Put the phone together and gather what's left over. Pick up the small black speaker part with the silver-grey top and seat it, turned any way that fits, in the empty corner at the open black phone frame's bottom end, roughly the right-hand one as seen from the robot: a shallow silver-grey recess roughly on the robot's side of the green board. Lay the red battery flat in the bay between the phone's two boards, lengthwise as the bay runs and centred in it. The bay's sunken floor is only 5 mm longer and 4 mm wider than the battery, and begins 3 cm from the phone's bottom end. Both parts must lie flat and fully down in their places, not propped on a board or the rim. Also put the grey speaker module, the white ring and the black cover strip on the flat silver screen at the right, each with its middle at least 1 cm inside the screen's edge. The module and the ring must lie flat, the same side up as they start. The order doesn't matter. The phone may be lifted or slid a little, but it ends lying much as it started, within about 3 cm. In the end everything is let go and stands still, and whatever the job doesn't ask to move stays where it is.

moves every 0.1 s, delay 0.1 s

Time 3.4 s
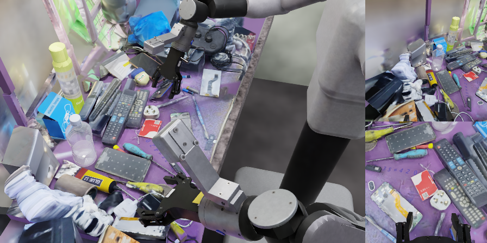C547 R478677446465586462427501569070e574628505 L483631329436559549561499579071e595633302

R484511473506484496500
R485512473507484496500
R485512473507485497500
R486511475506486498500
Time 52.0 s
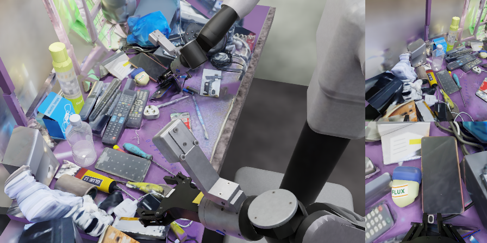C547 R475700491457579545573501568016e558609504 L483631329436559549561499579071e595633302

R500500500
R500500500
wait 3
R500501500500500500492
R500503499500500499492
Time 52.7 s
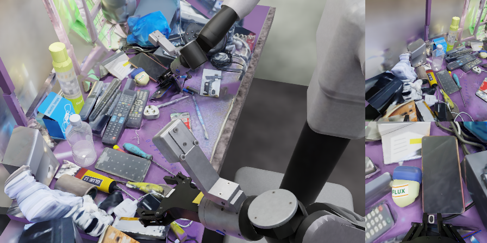C547 R475700490457579545573501568015e558609504 L483631329436559549561499579071e595633302

R500502499500500499495
R500501498
R499501496
R497501494
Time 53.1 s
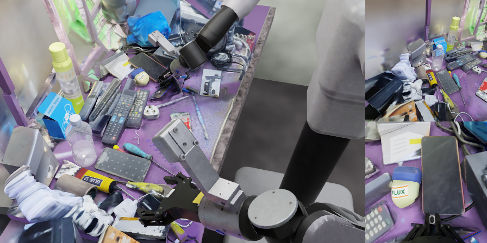C547 R475700491458579545573500568009e558609503 L483631329436559549561499579071e595633302

R496501494
R496501493
R495501493
R496502493
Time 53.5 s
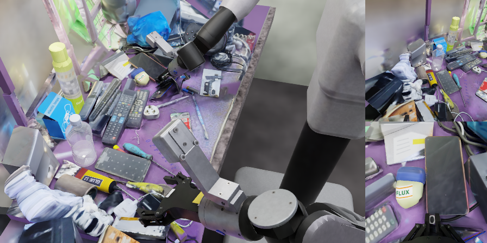C547 R473700489458579545573500568009e557610502 L483631329436559549561499579071e595633302

R496501493
R495501493
R496501493
R495501493
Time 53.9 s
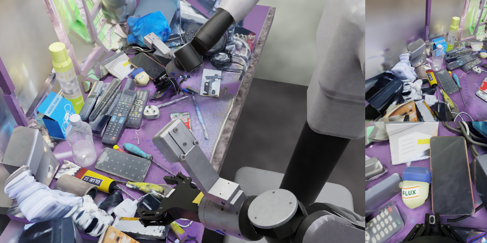C547 R471700487458579545573500568009e555610499 L483631329436559549561499579071e595633302

R494502494e499507494
R495502494e500507495
R496502496
R495502495
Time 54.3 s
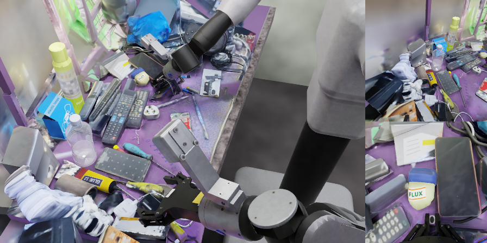C547 R469700486458579545573500568009e555612497 L483631329436559549561499579071e595633302

R496502496
R497502496
R498502496
R499501495500500500511
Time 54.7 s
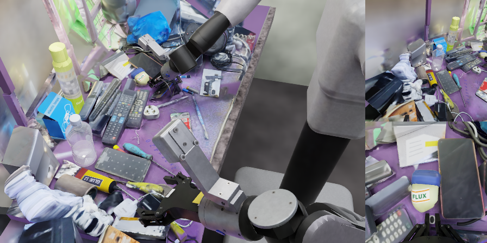C547 R467700486458578545573500568009e554612496 L483631329436559549561499579071e595633302

R501500495499500500511
R501499497495499495507
R501498498490498491500
R500497501488499490500
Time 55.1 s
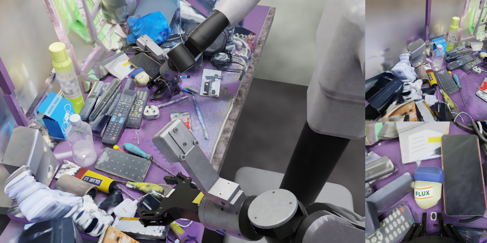C547 R467700483461583541572500569018e554612496 L483631329436559549561499579071e595633302

R499496502489500489500e503504502
R498496503489501490500e502508497
R500500500488502490500
R500500499493501494500
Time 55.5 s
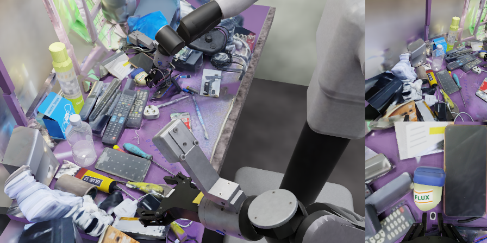C547 R468700484475593526571500570018e554612497 L483631329436559549561499579071e595633302

R498498500
R499499498
hold
hold
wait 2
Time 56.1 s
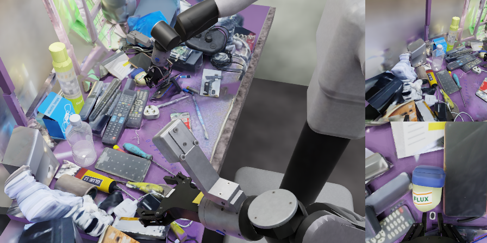C547 R468700484478595522572500570018e554612496 L483631329436559549561499579071e595633302

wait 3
R500502502500501500500
R500503504500502500500
R500504503
R500505500e504513496
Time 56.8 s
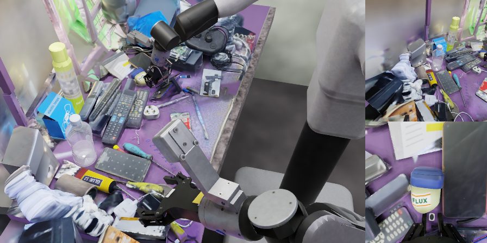C547 R468700485479595523573500569018e554612495 L483631329436559549561499579071e595633302

R500505499e505515495
R503507496
R502504499
R501503500
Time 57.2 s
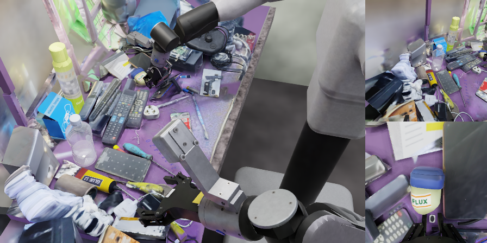C547 R467701485478595523573500568018e555615494 L483631329436559549561499579071e595633302

R500500500
hold
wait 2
R500501500500500500492
R500502500500500500492
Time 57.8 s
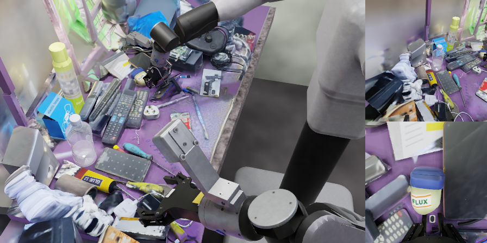C547 R467701485478595523573500568017e555615494 L483631329436559549561499579071e595633302

R500502500500500500490
R501502499500500500495
R501501499
hold
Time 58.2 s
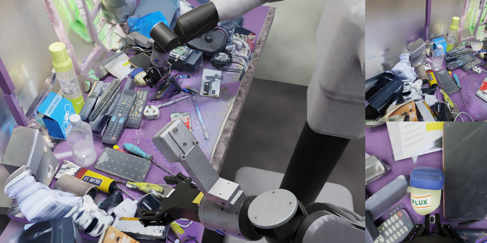C547 R467701485479595523573500568009e555615494 L483631329436559549561499579071e595633302

hold
R501494499
R502487499
R506476492500492501500e510499517
R511468485500484501500e515497524
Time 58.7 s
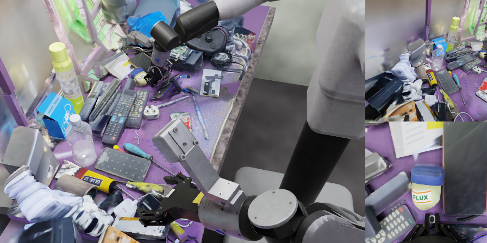C547 R468698483478595523571500570009e555615496 L483631329436559549561499579071e595633302

R509480488499489501500
R503493498
R500499502
hold
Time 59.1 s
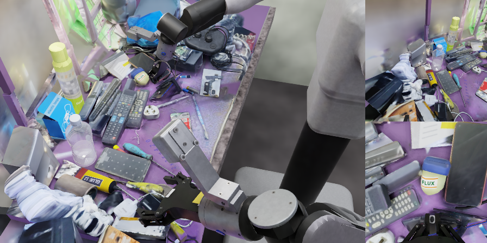C547 R471692480475595519562500578009e559615501 L483631329436559549561499579071e595633302

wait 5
R502501495500497499500e501501500
R508505482500488499500e505506502
R518510465500477499500e511512505
R530514452500469499500e517517508
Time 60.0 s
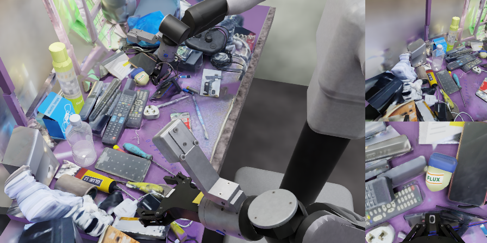C547 R473693475473595517553500585009e560616502 L483631329436559549561499579071e595633302

R540513445499466499500e521519509
R546510444499465499500e522518509
R547506450499468499500e521516508
R541503460499475499500e517512506
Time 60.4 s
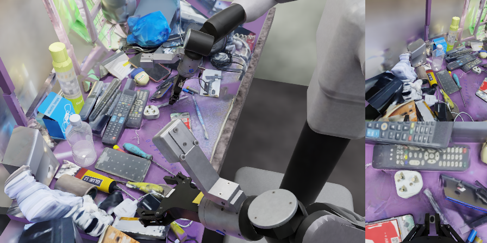C547 R487696454469595503508499600009e567622505 L483631329436559549561499579071e595633302

R527501476499485500500e511507504
R512501490499494500500e505503502
R504501498
hold
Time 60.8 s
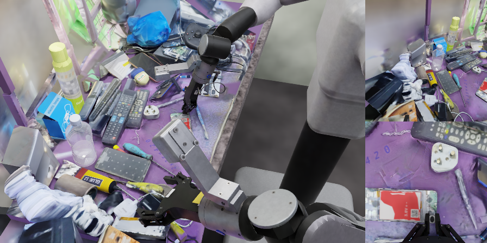C547 R496697446469595497489500599009e571625507 L483631329436559549561499579071e595633302

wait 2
R500503500
R500506501
R500506501
R501507500
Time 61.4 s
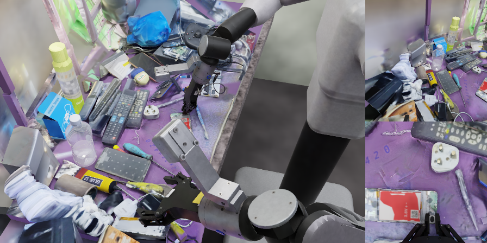C547 R496698446469595496489500599009e572626507 L483631329436559549561499579071e595633302

R501507500
R501505499e497496500
R501502499e496496501
hold
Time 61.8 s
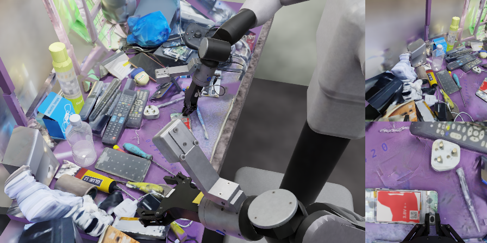C547 R497700446469595496489500599009e572625507 L483631329436559549561499579071e595633302

hold
hold
hold
R500500500500500500509
R500499500500500500509
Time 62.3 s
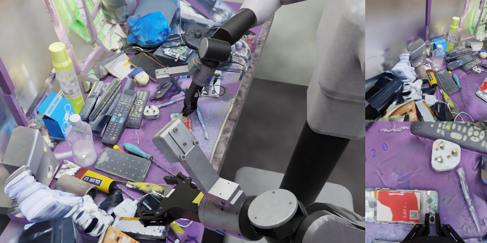C547 R497700446469595496489500599009e571625507 L483631329436559549561499579071e595633302

R500495500500500500507
R500491501
R499469501
R498450500
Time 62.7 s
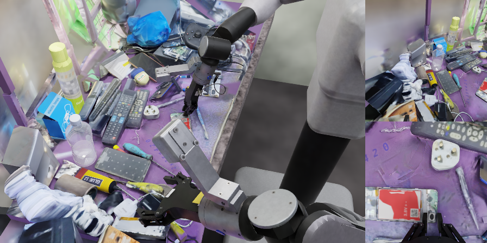C547 R498697446470595496489500599017e571623508 L483631329436559549561499579071e595633302

R494439499500500502540e486465512
R495439500500500502540e484458512
R494461503502499503540
R494485502501499502522
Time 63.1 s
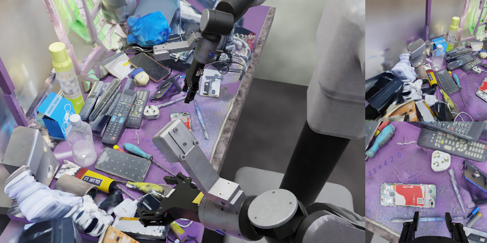C547 R497676446470595496489501599054e567613511 L483631329436559549561499579071e595633302

R500499500501500500510
hold
hold
R500499498
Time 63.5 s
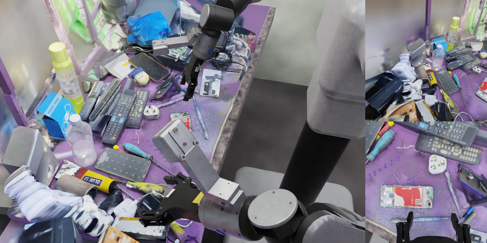C547 R497675447469595497490500599069e566611512 L483631329436559549561499579071e595633302

hold
hold
hold
hold
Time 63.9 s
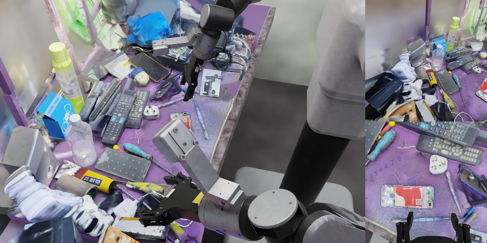C547 R497674446469595497489500599069e566611512 L483631329436559549561499579071e595633302

hold
hold
hold
hold
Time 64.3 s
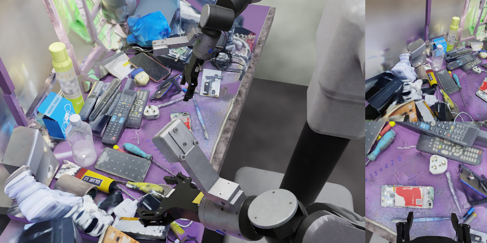C547 R497674446469595497489500599069e566611511 L483631329436559549561499579071e595633302

hold
hold
hold
hold
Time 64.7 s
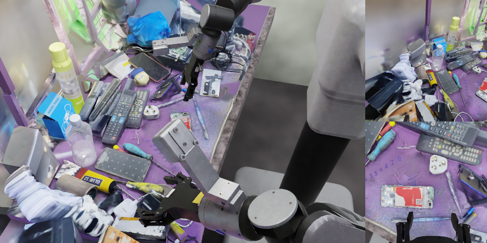C547 R497674446469595497489500599069e566611511 L483631329436559549561499579071e595633302

done
